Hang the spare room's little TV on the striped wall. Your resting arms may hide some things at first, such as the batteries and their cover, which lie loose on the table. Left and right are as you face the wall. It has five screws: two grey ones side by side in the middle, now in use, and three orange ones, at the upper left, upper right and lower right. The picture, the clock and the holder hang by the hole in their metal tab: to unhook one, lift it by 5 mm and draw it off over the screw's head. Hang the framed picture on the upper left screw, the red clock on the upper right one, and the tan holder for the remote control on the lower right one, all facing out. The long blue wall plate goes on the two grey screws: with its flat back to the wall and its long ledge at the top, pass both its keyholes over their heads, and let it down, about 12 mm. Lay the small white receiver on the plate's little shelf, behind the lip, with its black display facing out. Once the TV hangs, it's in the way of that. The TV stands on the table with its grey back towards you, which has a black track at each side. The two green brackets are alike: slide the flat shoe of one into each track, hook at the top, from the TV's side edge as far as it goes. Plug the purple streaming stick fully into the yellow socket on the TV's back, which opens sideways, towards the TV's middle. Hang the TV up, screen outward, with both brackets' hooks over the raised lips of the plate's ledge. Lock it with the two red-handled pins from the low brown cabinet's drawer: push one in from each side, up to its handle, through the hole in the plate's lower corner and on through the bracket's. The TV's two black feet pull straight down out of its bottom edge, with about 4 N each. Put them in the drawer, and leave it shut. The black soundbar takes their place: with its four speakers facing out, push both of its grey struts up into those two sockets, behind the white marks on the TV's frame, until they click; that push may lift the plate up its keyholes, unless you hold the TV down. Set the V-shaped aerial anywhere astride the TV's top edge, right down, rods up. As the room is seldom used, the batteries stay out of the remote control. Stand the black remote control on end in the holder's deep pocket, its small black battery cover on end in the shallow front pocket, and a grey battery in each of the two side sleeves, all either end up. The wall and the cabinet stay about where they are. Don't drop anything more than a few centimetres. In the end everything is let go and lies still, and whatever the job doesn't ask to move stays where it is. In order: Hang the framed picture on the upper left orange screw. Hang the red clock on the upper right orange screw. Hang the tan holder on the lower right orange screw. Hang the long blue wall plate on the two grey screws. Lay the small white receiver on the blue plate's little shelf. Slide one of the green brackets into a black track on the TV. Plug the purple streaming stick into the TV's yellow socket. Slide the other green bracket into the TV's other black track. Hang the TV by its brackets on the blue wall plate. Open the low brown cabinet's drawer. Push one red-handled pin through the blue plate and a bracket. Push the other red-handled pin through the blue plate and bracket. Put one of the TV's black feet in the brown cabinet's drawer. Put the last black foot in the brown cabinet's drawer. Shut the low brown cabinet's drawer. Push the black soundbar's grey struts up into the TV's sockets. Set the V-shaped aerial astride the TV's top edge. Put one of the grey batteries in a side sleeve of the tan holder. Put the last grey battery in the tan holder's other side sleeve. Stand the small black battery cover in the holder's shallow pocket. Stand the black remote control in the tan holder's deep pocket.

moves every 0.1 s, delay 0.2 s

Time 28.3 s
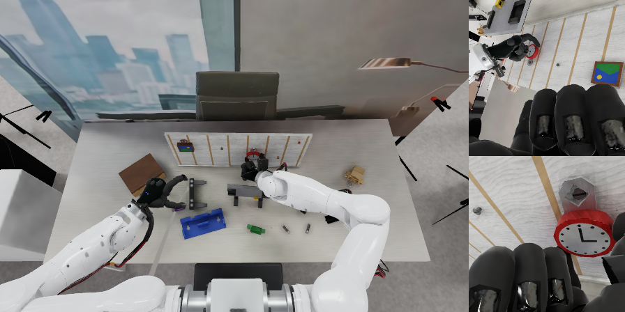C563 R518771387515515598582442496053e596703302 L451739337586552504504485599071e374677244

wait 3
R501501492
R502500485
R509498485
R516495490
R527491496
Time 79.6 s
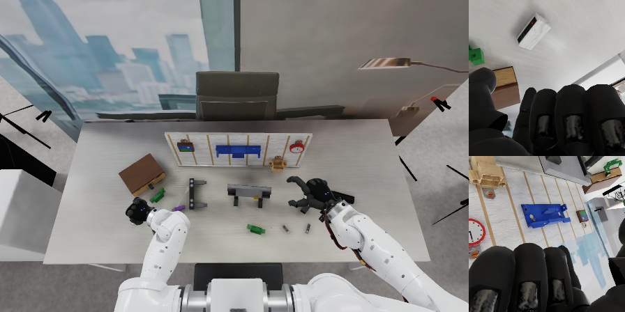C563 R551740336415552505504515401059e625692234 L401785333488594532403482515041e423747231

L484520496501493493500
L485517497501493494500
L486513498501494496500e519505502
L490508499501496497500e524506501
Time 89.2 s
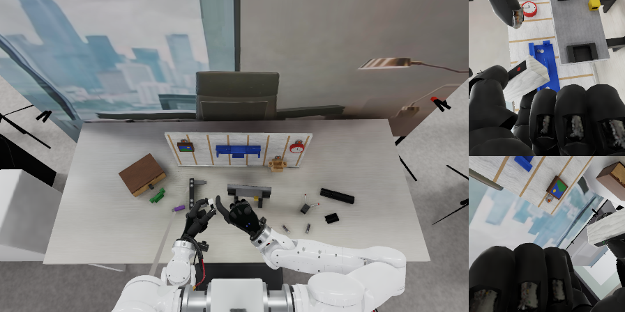C563 R493745327440559555532580449067e609724269 L478752328579467552472556578026e459731196

Re499505491 L509499505500499497490
L507499505500499497490
L507499505501499497490e495504503
L506498505501498497490e493504503
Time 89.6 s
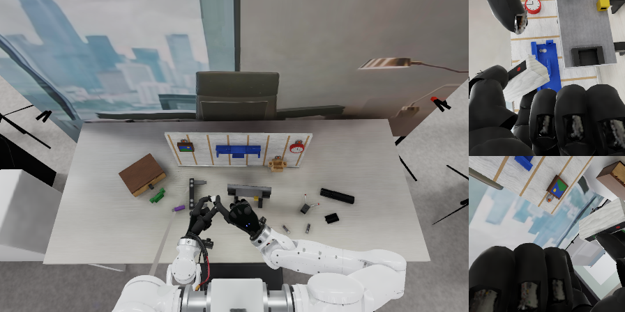C563 R493745327440559555532580449067e609725267 L481752329577464553473557577026e459732197

L508499503
L505499501
L502500501
hold
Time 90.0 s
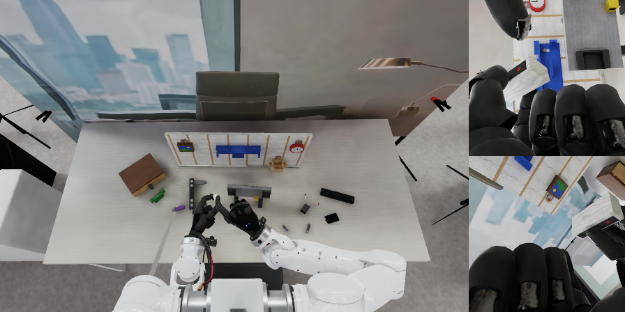C563 R492745327440559555532580449067e609725267 L483751331575462554473557577026e458733198

hold
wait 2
R497504503500502499500
R493508506501503499500
R495507505
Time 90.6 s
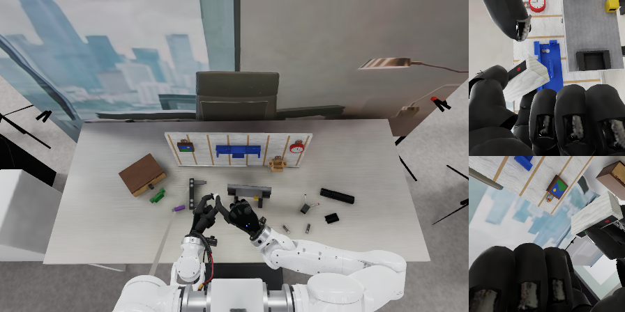C563 R492745327441559555532580449067e608726267 L483751331575462554473557577026e458734198

R495507503
R495507505500502499500e492510496
R495508505e492511495
R497506504
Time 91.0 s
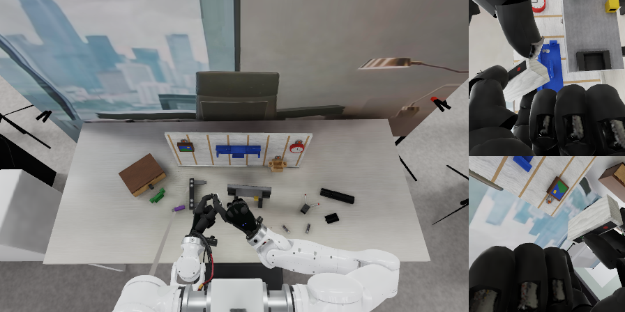C563 R490747329442558557531580449067e605728268 L483751331575462554473557577026e458734198

R497506503
R497505504
R496506505
R497505505
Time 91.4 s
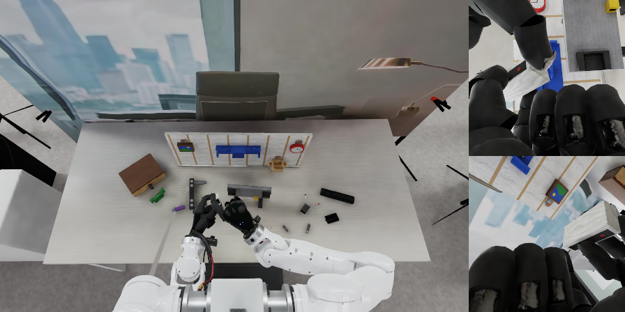C563 R488749330443559558531580449067e603731267 L483751331575462554473557577026e458734198

R499503504
R500501502e499503496
Re499502496
hold
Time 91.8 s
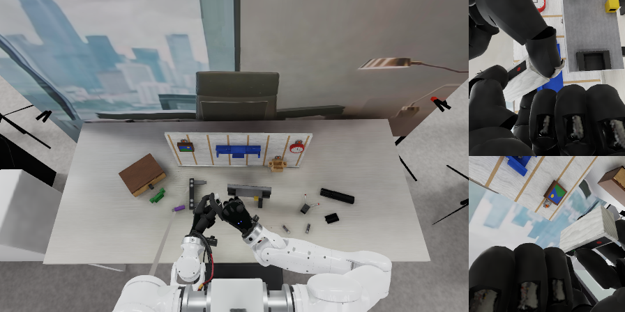C563 R487750331443559558531580449067e602732267 L483752331575462554473557577026e458734198

hold
hold
R501501501500500500460
R501501500500500500460
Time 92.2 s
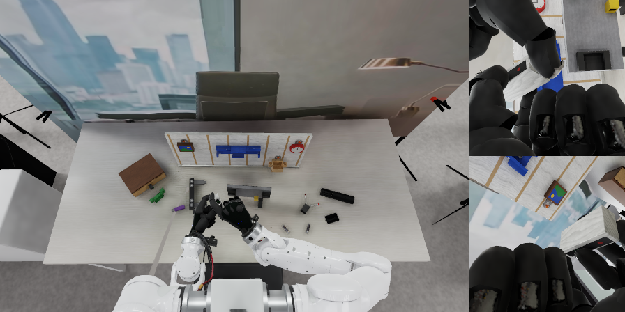C563 R487750331443559558531580449068e601733266 L483752331575462554473557577026e458734198

R501500501500500500460
R501500501500500500460
R501500501500500500460
hold
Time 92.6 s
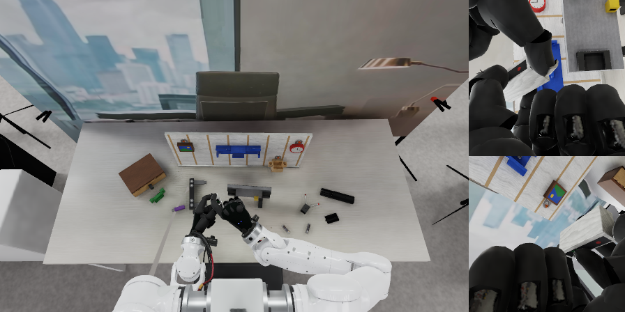C563 R487750331443559557531580449054e601733266 L483751331575462554473557577026e458734198

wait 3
L500500499500500499520
L500500499500500499520
L500500500500500500515
R499500498
R499500498
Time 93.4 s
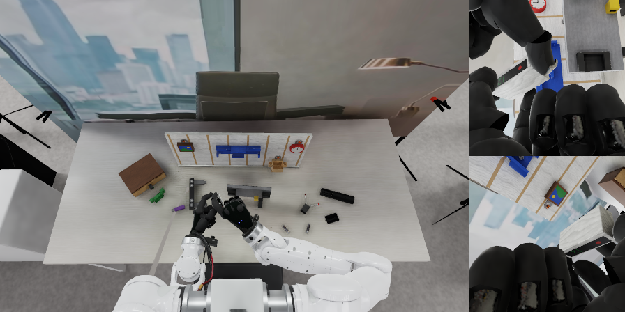C563 R487750332443559558531580449054e602733266 L483752331575461554474558577041e458733198

R499500498
R499500499
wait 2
L494503496
L489506492
L491506492
L493506493
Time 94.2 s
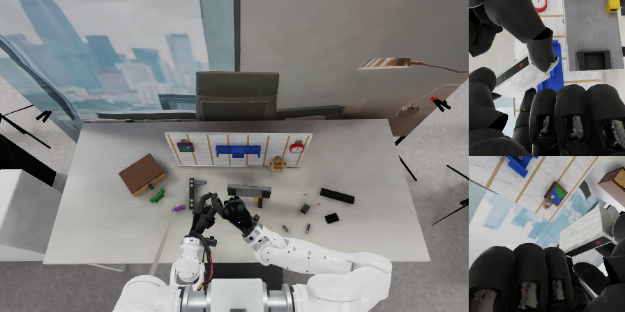C563 R487751331443559557531580449054e602733266 L482752330574461554474557578041e458733197

L493505494
L492505494
L494504495
L494504495
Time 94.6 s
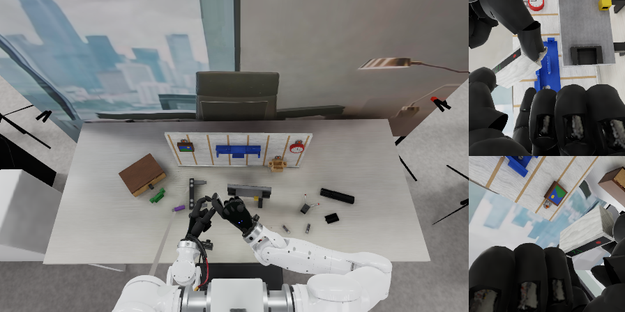C563 R487750331443559557531580449054e602733266 L478754328574461554474557577041e456732196

L494504495
L494505495
L497503496
L499502498
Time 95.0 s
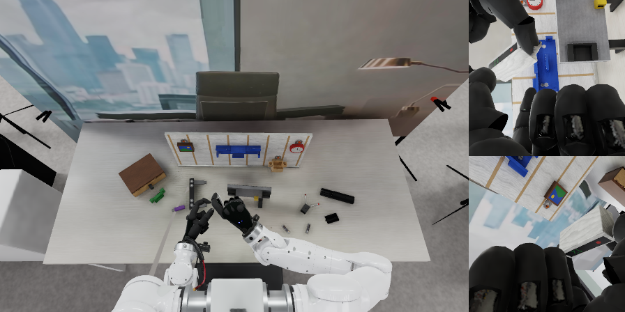C563 R487750331443559557531580449054e602733266 L476755327574461554474557577041e455731195

hold
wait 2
L496498501502502505500
L493496502504504509500
R500488500 L489492505506506513500
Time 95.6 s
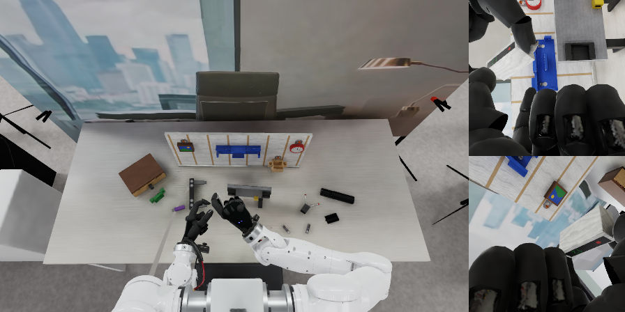C563 R487750331443559557531580449054e602732266 L475755326575462554473557578041e454731195

R500477500 L488491506507508515500
R501474503502500499490 L487490507508508516500
R503479505503500497490 L487490507509507516500
R505490509504500493490 L487490507509507515500
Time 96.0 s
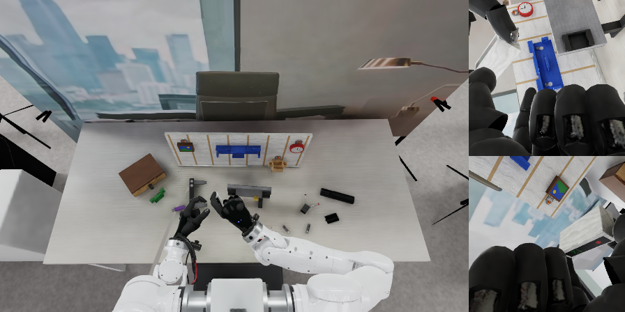C563 R487745331443559557531580449054e603731267 L472753327586473544471546584041e446734197

R506499512505500490490 L487491507508508515500
R507504517507499487490 L487491507507508516500
R508506520508498485490 L487491506508507516500
R511508523509499484490e504493506 L488489506508507516500
